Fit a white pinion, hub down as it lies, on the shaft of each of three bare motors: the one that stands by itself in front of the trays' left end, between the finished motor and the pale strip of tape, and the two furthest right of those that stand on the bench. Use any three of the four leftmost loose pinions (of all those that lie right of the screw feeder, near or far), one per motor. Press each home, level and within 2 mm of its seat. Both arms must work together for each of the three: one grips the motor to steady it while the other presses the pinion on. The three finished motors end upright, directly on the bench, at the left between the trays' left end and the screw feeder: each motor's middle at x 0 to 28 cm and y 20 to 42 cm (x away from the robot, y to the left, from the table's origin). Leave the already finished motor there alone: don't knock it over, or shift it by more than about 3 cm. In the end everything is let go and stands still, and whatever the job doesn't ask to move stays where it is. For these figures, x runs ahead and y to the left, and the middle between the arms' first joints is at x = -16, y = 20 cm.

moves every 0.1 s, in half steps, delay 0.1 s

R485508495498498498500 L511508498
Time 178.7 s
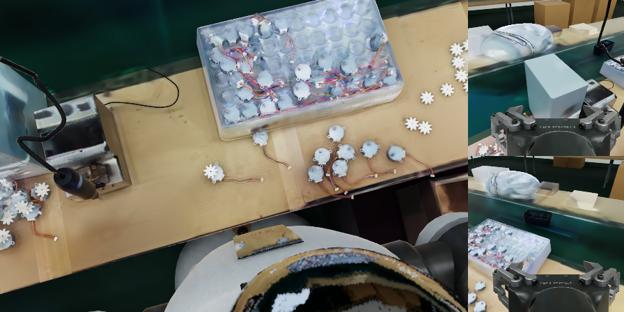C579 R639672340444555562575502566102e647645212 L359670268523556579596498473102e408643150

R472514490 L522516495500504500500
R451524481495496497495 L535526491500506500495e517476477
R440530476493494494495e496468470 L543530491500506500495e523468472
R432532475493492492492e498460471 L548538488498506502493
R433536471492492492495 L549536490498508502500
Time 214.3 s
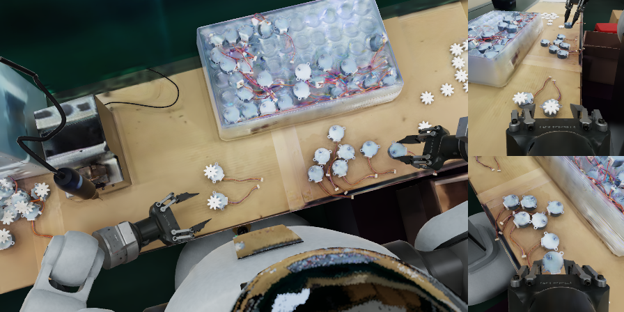C579 R592740302456588515533500595037e639586280 L485738269572558538546500411061e413664157

R424488493502502502490
R424494493
R420498491500502502490
R420498491
R420498492500502502490
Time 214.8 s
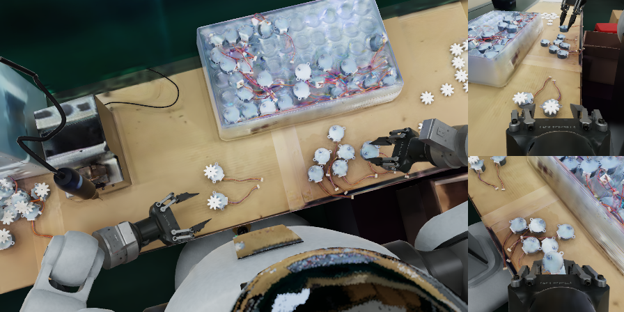C579 R572739300457589516535500594037e642592279 L485738269572558538546500411061e413664157

R422498493
R420496492501502504490
R420496492
R420496491500504502490
R420496492
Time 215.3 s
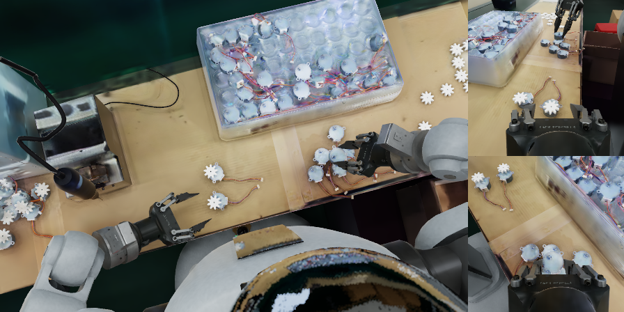C579 R556739298458589517536500593037e648609272 L485738269572558538546500411061e413664157

R419494494
R420492501501508506490e507680395
R410488507502512509490e481582531
R420494499
R422498493e464522625
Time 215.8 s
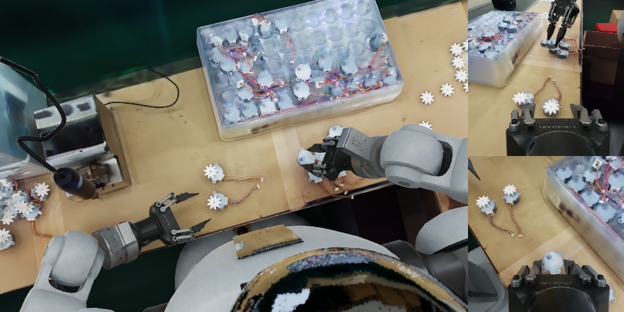C579 R538738297456588519540501592037e651642260 L485738269572558538546500411061e413664157

R418498492500500498490e451526639
R422516493e445544621
R430536493e441556598
R464552498
R495562505
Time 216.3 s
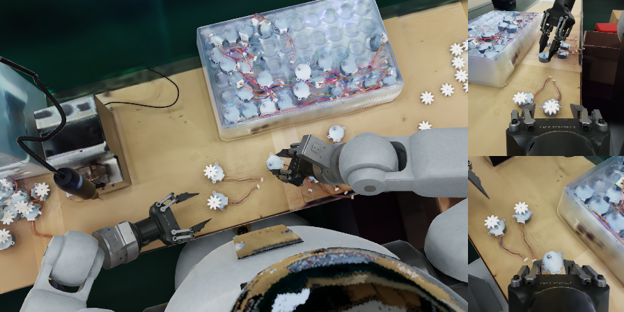C579 R522745295455587519539500592037e643650280 L485738269572558538546500411061e413664157

R507550506
R506536501
R504520501500502498514e492498517
R504510501500502498513e495494515
R503504503500500498510
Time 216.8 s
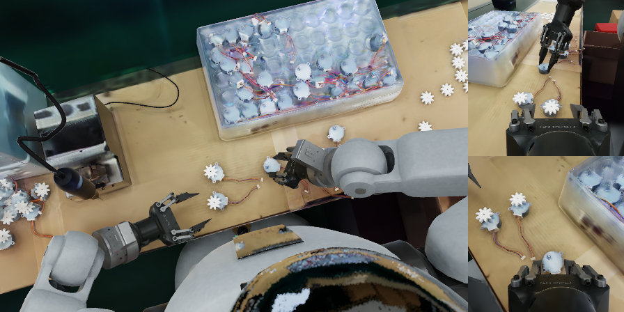C579 R523750295456588519540500592047e640653282 L485738269572558538546500411061e413664157

R502504502
R502506502
R502506502
R503504503
R503502503
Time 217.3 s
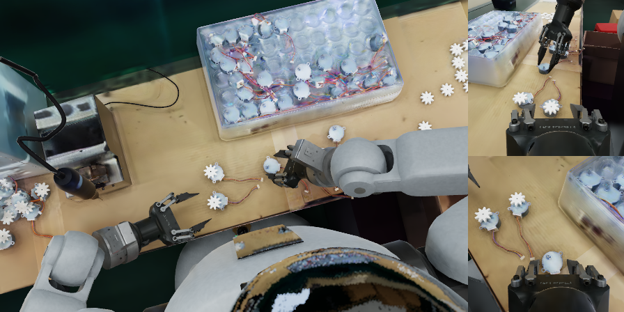C579 R523750295456588519540500592048e641651282 L485738269572558538546500411061e413664157

hold
R504484501
R504464501
R507442504
R513432505
R537452510500496500500e531434480
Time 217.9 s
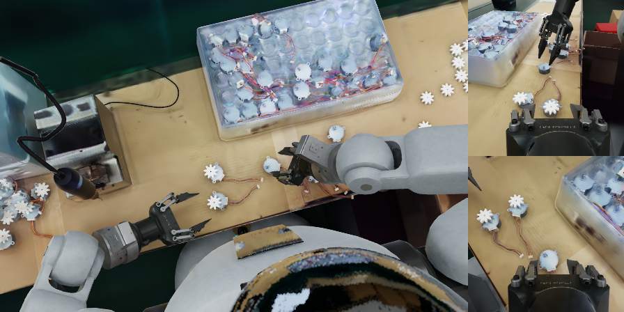C579 R527741296457589518540500592048e644644279 L485738269572558538546500411061e413664157

R552472514500492500500e533428470
R566488519501494496500
R568496517499496496500
R568498517499496496500
R573502522499496496500
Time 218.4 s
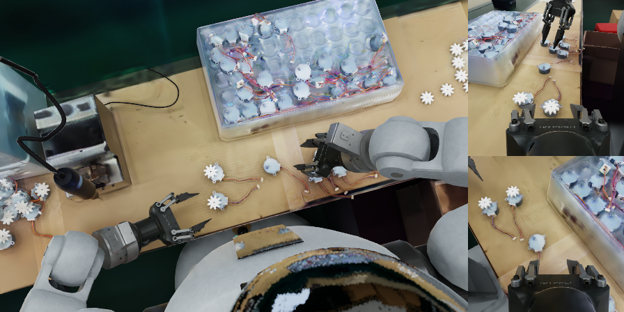C579 R543739299458590514534501594048e651630270 L485738269572558538546500411061e413664157

R571502522499496496500
R575502523501496494500
R573500522501496496500
R573500522499496496500
R572500526501496494500
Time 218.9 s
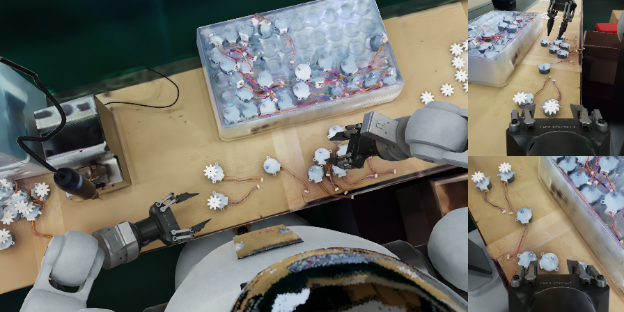C579 R560739303461591511529501596048e654620260 L485738269572558538546500411061e413664157

R570500526501496494500
R571500524499496496500
R572500526501496496500
R574500527501494494500 L513500513
R573500522501494496500 L527498524500504500500
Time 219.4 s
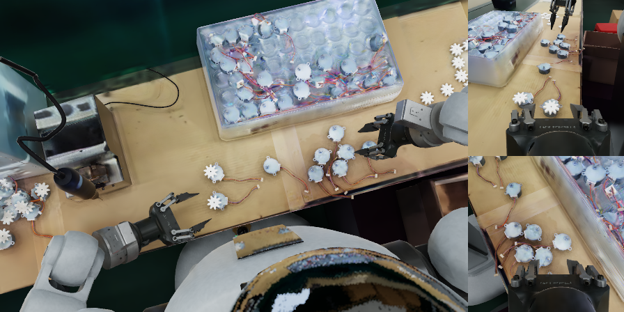C579 R577740308463593508523501597048e655614254 L487738270572558537546500411061e413668161

R572498524501496496500e498472491 L543496538502508498500
R575500523499496494500e497474495 L550498544502510500500
R574502518499494494500 L553500547500510500500
R573502520501496494500 L553498547500508498500
R575500521501496496500 L554502545500508500500
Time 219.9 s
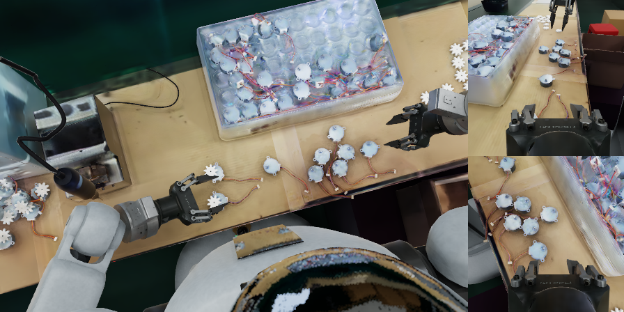C579 R595740312466594506518500598048e655610252 L500737282575558532539500408061e414680174

R573500520499496496500 L554506543500508500500
R573504520499496494500 L554510541500508500500
R563506520 L546518533
R546504514 L534516522500504500500
R539506511 L526520512
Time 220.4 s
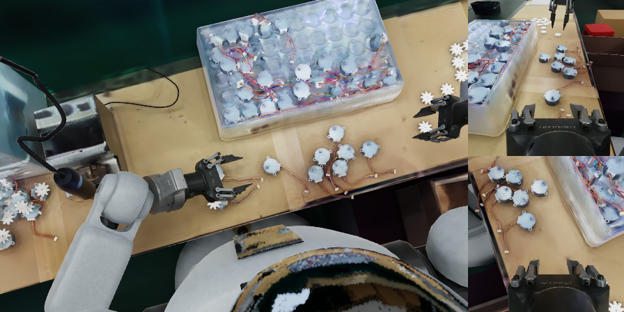C579 R609741316468595505515500599048e655610251 L511740290577558528534501406061e419691185

R531508507 L523522509
R529508506 L521520507
R522508503 L517516508
R518506502 L513512507
R513504499 L509510504
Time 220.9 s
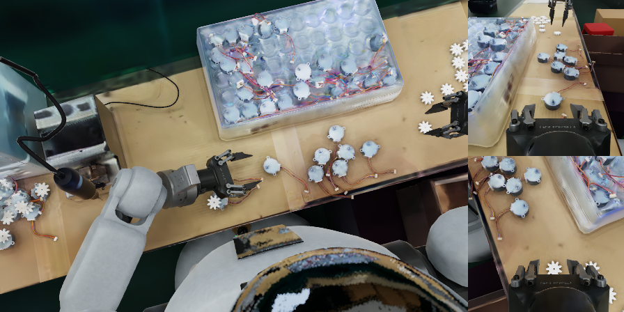C579 R615742318468595505515499599048e655610252 L515743291577558528534500406061e422693188

R510504500 L507510504
R512504501 L509510504
R512506501e498494510 L509510504
R513506499e498494510 L509510504
R508502502 L507508504e514508501
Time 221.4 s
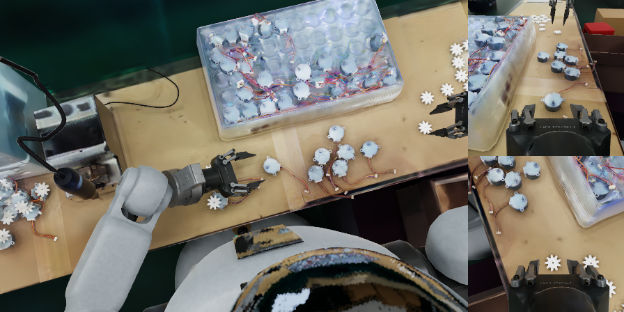C579 R618744318469595505515500599048e655610253 L517745292577558528534500406061e423695189

R503500503 L503504503e512506501
hold
hold
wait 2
Re493478521
Re487458542
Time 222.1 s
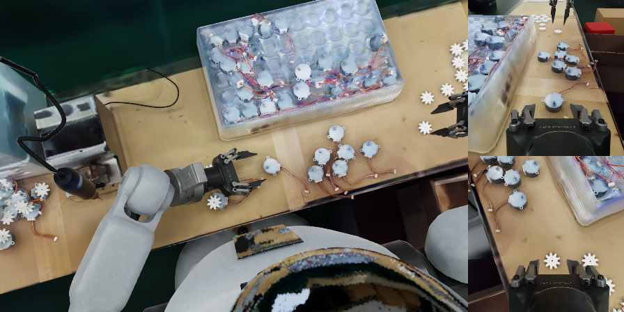C579 R617743319468594505515500599048e654608255 L518746292577558528534501406061e425695189

R505502495e481450551
Re478452554
R496496509e472452559
R489492520e469452565
R485490530508498502500e461452573
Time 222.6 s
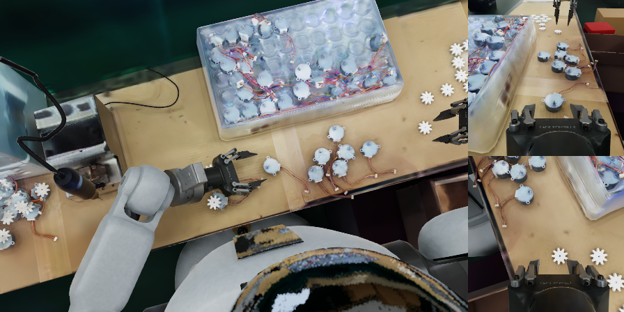C579 R620744316470595504515501599048e649597267 L518746292577558528534501406061e425695189

R483494523e454450586
R485498513e443448598
R486502507e438452603
R485504501
R485506501
